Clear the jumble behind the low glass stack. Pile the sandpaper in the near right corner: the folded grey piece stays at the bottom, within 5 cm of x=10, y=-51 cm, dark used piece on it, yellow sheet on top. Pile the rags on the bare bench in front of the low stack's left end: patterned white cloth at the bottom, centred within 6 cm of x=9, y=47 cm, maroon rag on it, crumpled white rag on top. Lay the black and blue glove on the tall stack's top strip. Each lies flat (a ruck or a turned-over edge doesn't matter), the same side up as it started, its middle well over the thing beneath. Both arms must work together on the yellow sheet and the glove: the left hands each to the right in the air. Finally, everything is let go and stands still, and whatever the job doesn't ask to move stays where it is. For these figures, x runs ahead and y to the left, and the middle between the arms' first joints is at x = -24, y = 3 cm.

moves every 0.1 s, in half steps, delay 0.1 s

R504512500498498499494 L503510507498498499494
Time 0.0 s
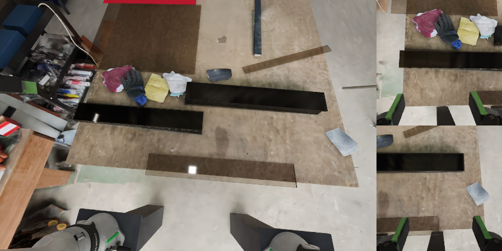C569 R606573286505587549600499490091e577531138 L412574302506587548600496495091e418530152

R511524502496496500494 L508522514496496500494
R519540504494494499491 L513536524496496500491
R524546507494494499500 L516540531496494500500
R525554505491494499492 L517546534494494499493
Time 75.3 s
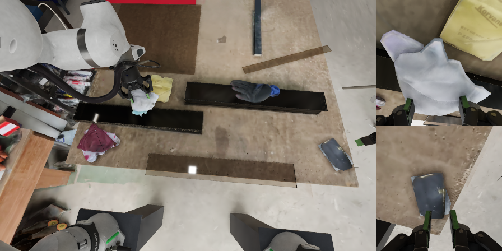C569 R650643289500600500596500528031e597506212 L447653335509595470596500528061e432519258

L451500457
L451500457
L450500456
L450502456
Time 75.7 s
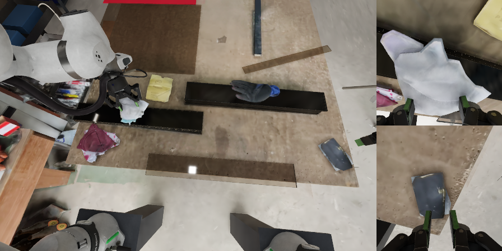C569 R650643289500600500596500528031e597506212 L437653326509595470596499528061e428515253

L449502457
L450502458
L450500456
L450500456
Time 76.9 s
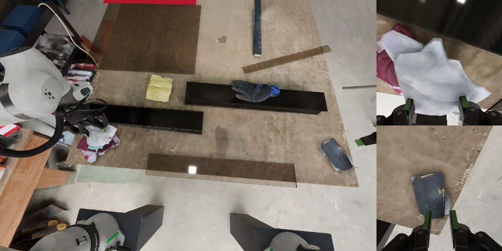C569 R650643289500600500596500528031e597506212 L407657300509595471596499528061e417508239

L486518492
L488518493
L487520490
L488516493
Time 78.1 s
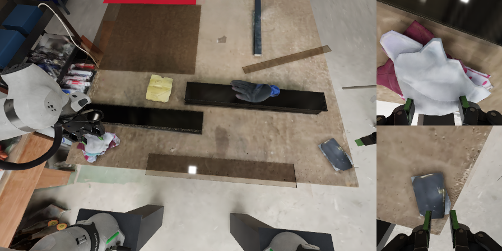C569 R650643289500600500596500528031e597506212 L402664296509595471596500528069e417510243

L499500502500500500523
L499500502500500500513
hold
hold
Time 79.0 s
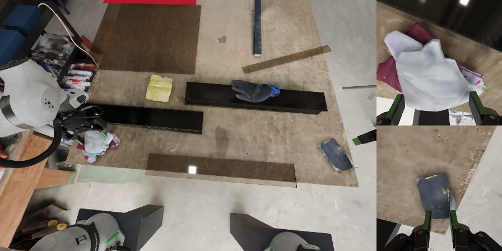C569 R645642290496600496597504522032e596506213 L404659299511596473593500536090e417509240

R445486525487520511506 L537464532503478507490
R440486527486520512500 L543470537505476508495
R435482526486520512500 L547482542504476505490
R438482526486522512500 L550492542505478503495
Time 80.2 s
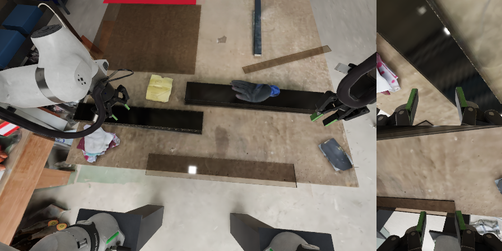C569 R606632306464590474591528471046e588510229 L433653326509599488564504577057e425510244

R437484527486522512500 L549500546504478505490
R437482527487522513500 L549502546504478505495
R439482528487522513500 L550502549504478505489
R437482527486520512500 L548502548506478506494
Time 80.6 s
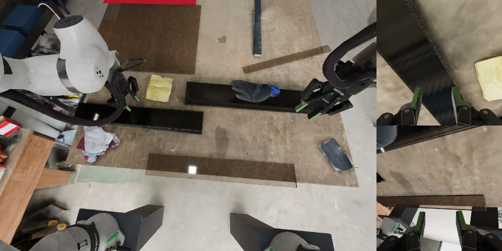C569 R593629311452583472582532453049e585512235 L443653336507599493550503587046e430513249

R439482528485520514506 L546506544506478506495
R438484530486522512506 L544510543504478505500
R439484528487522513507 L541520541504478505500
R437482527487522513500 L538528542504478505500
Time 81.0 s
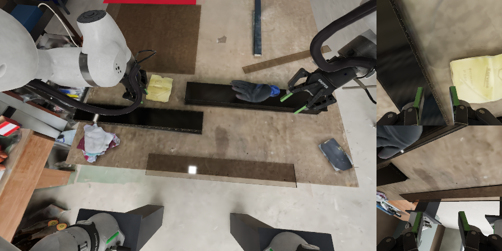C569 R580625316440575472571533437055e584514239 L452655345504600497534501594041e435517255

R437482527485522514500 L533534531504480505500
R440484529486520512500 L527536528504482505500
R440482529486520512500 L520528521504486505500
R439480528486522512500 L517524517502488504500
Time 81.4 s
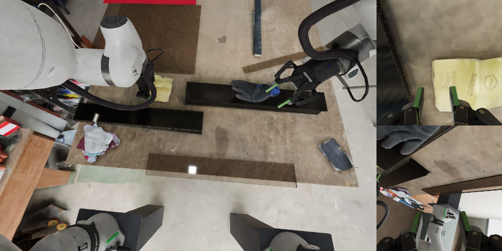C569 R567622322430566474557531424057e582516242 L458662351501600500522500598041e440523260

R437482527487522513506 L508510510501494503500
R439484528487522513506 L501502505
R437484527486522512507
R439484528486522512500
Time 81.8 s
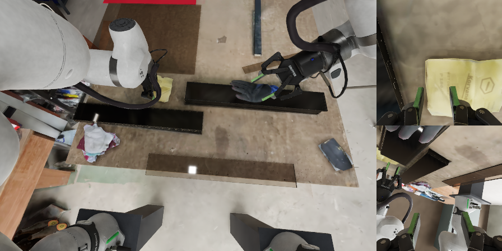C569 R555618327421558479543527414063e581517243 L459664352500600501519499598041e442525262

R438482530486522512500
R438484530487522513500
R437486527487522513500
R437486527487522511500
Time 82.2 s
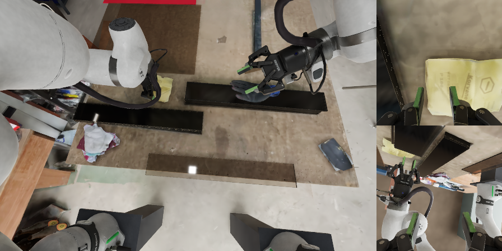C569 R541614333413547487524519405066e579517244 L459664352500600500519500598041e442524262

R437490527487522511500
R439492528486522512500
R441502525487522513500
R449506523489520510500
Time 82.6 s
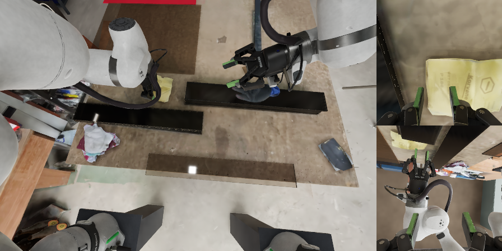C569 R528613339408538496508510401066e577518244 L459663352500600500519500598041e442524262

R462506517491514507500
R470502515494512506500
R477504514494510506500
R475508511495510504500
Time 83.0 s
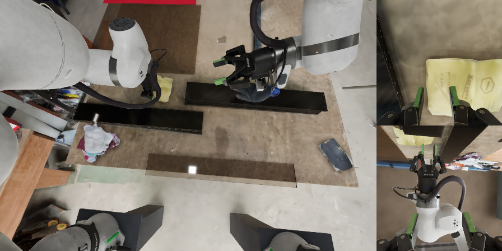C569 R521614341406535502500505400066e575518245 L459663352500600500519500598041e442524262

R479504508496508502500
R489500507498506503500
R491500507
R490502505498504503500
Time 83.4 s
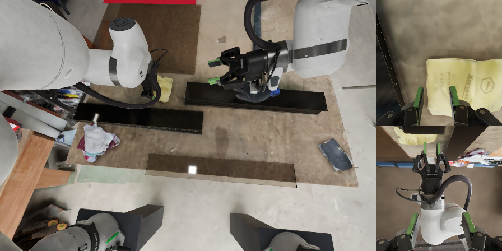C569 R518615343406533505495502400066e574519245 L459663352500600500519500598041e442524262

R484502507496506502500
R486502508496506502500
R490502505
R495502504
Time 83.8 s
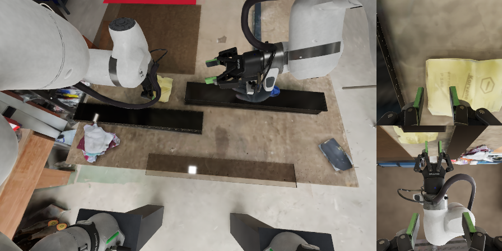C569 R515615344405531507493500400066e573519246 L459663352500600500519500598041e442524262

hold
hold
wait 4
L500506500500504500500
L501512498500508500500
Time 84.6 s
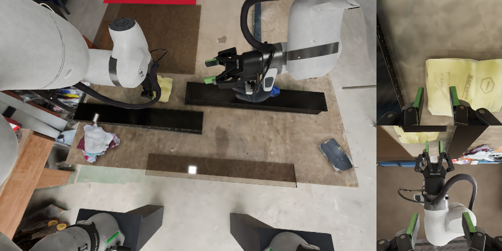C569 R515615344405531507492500400066e573520246 L459664352500600500520500598041e442525262

L502512501501506498500
L503514502501506498500
L502514501501508498500
L503512499500506500500
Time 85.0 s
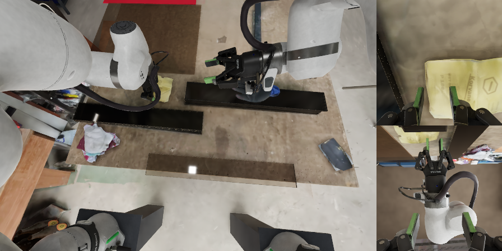C569 R515615344405531508492500400066e573520246 L459666352500600501526499597041e442525262

L502510501
L501508503
L501510503
L501512503
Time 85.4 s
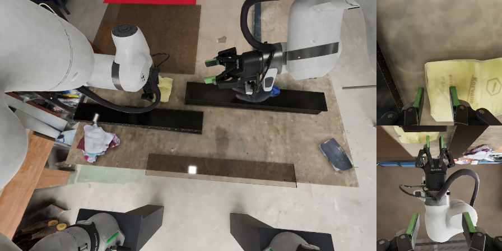C569 R515615344405531508492500400066e573520246 L459668351499600501526499596041e443526263

L502512504
L502512504
L502512504
L500500500
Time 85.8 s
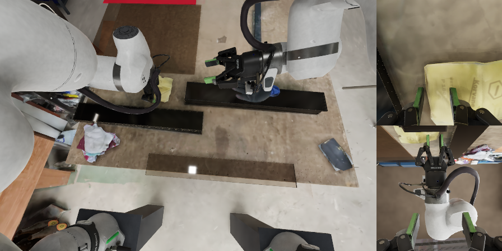C569 R515615344405531508492500400066e573520246 L459669351499600501526499596041e443527264

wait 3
L500500500500500500460
L500500500500500500460
L500500500500500500462
L501502498500500500472
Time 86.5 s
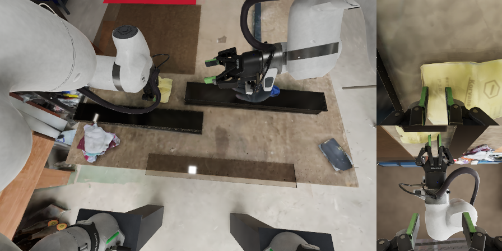C569 R515615344405531508492500400066e573520246 L459668352499600501526499596019e443526264

L501502498500500500482
L502502501500500500492
L502484504500500500492
L503466507500500500492
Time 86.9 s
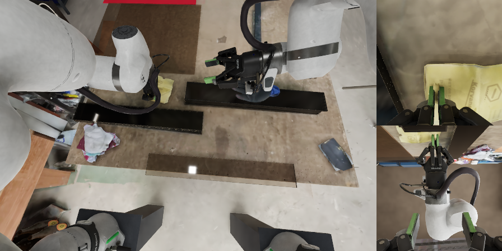C569 R515615344405531508492500400066e573520246 L459668352500600501526499596009e442525263

L503432514
L502410520
L505400531
L508404537
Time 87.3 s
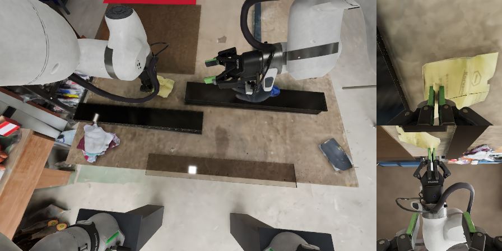C569 R515615344405531508492500400066e573520246 L461652356500600501527499596009e440522259

L509406540
L508404537
L503406525
L501414517
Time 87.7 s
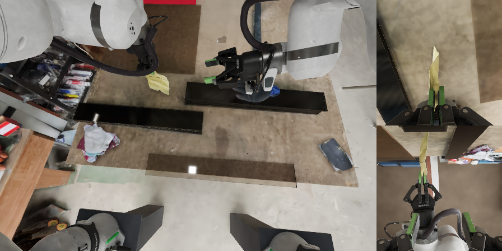C569 R515615344405531508492500400066e573520246 L463635363500600501527499596009e439519256

L499452506
L497486501
L497504498
hold
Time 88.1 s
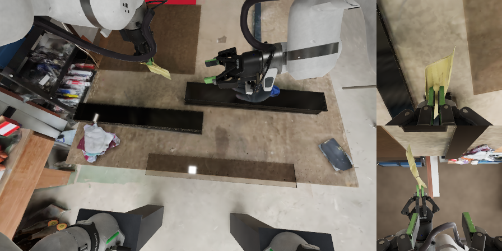C569 R515615344405531508492500400066e573520246 L463627365500600501527499596009e438518255

L498494499
L498498496
hold
hold
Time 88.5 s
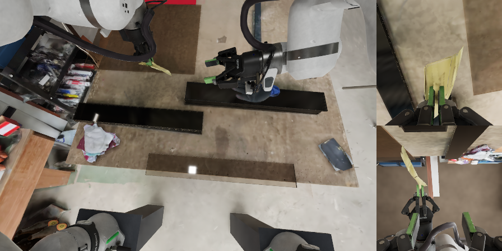C569 R515615344405531508492500400066e573520246 L463627365500600501526499596009e438518255

hold
L509492493
L520484486500496500492
L533474476500494500492
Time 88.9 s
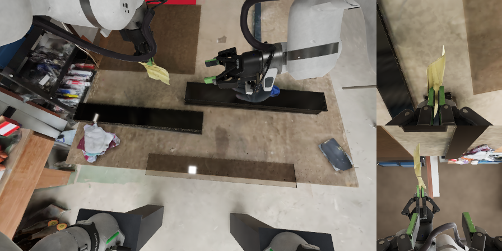C569 R515615344405531508492500400066e573520246 L464626364500600501526499597009e438518254

L537470469499492502492
L541468466497492501492
L542466465498492499492
L542466465500492500492
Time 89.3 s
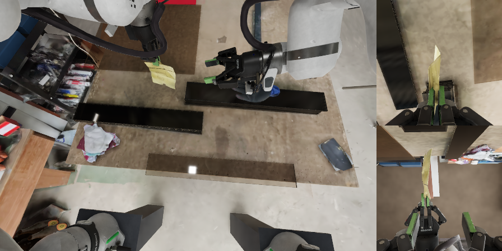C569 R515615344405531508492500400066e573520246 L474618357500600500519500598009e438514248

L542466465500492500492
L545466464500492500492
L543468467498492499492
L541468466497492501492
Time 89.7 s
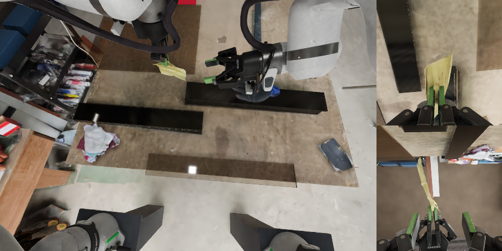C569 R515615344405531508492500400066e573520246 L483611350500600500513500599009e437512243

L540470468499492502492
L532474477500494500492
L523480481500494500492
L508492491
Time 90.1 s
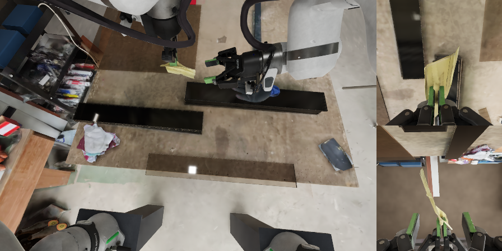C569 R515615344405531508492500400066e573520246 L490606345500600500508500600009e437511240

L505498496
hold
hold
hold
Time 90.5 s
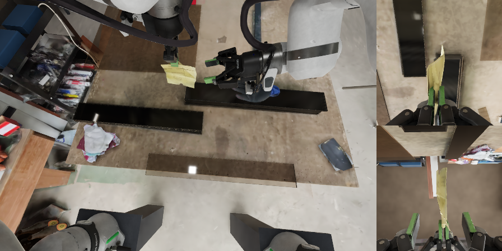C569 R515615344405531508492500400066e573520246 L490605344500600500508500600009e437511240

R488504500
R477508500
R464512502
R461512502
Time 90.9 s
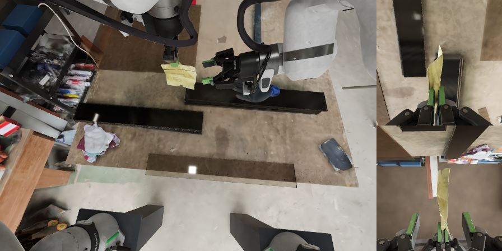C569 R511617344405531507492500400066e572520247 L490605344499600500508500600009e437511240

R476506502
R483506501
R483506501
R477508500
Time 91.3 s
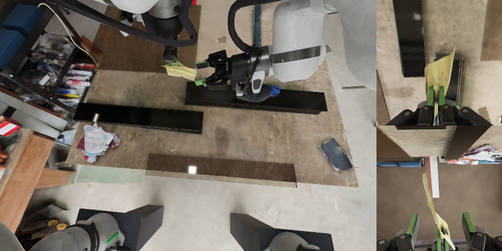C569 R506618344405531507492500400066e570521247 L490605344499600500508500600009e437511240

R480508502
R487504502
R489502503
R486504501
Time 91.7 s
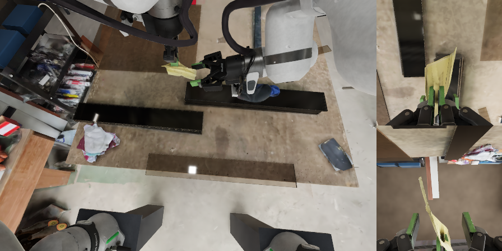C569 R503619344405531507492500400066e569522248 L490605344499600500508500600009e437511240

R485506502
R490504501
R497502501500502500460
R500498500500502500460
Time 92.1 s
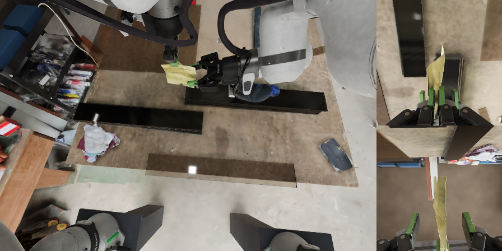C569 R500620345405531508492500400063e568522248 L490605344499600500508500600009e437511240

R501498498500502500460
R499498497500500500460
R499498497500500500460
R498500499500500500465
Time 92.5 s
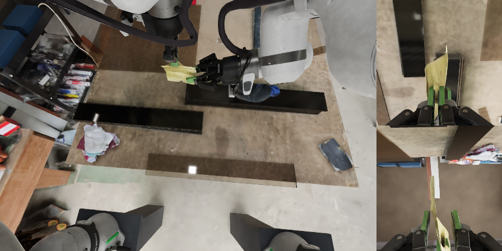C569 R500620344405531508492500400026e568522248 L490605344499600500508500600009e437511240

R500500500500500500474
R500500500500500500484
R500500500500500500490
R500500500500500500490
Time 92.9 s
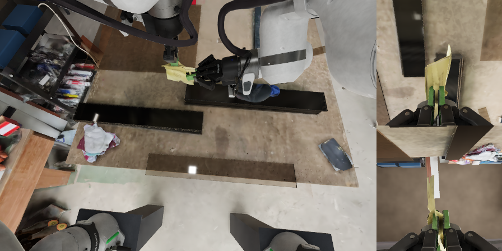C569 R500620344405531508492500400010e568522248 L490605344499600500508500600009e437511240

R500500500500500500490
L500500500500500500528
L500498500500500500528
L500498500500500500528
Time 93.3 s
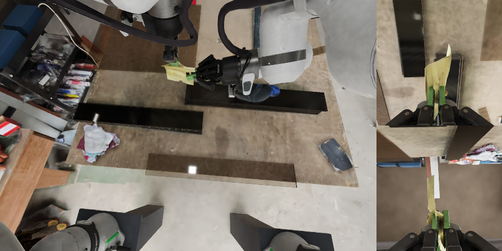C569 R500620344405531508492500400010e568522248 L490605344499600500508500600019e437511240

L500498500500500500517
R515500495505498499490 L493486500500500500508
R528500489508498498490 L483472501
R548498478514496497490 L469454500
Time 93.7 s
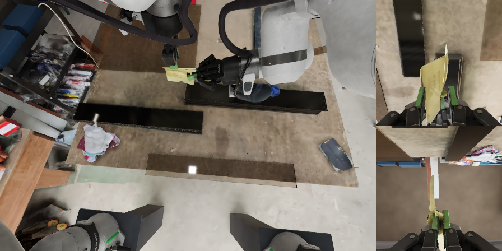C569 R503620344406532509492503400010e569521247 L489603345500600500508500600037e436510239

R556498473516492496490 L462448501
R563500468517492494490 L454454503
R563502468519490495490 L449460504
R562504463519492495490 L454472503
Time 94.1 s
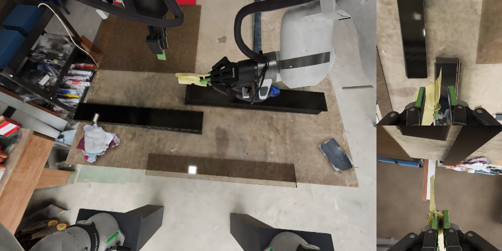C569 R515620338406534508498517402010e574518244 L480593345500600500508500600037e432508237

R561504464519492495490 L465476500
R560506462519492495490 L484490500
R559504461519490495490 L494498499
R560506462520490493490
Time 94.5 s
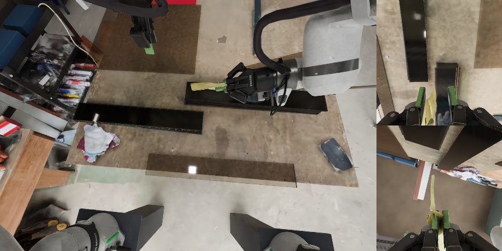C569 R528621331407536508504532405010e578515239 L475590346500600500508500600037e430508235

R560506462520492493490
R559504461519492495490
R560506459519492495490
R560506462519492495490
